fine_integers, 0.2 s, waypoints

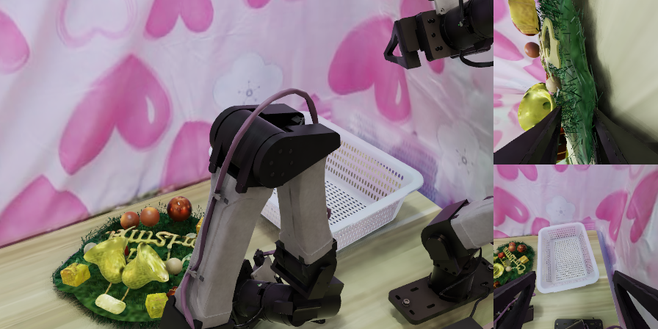R 154 -219 390, 80 0 -60, 0 -100 0, 90. L 179 121 18, 82 41 -40, -35 -19 -92, 32. Camera -502 380 752, 75 -36 -56, -44 -90 0
15413,-21941,38989,-28086,10,-13984,8960,17867,12114,1789,-17556,10668,-7142,3201

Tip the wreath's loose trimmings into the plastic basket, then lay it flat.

15416,-21954,38993,-28088,26,-13992,8960,17774,12049,1185,-18037,11104,-6649,3382
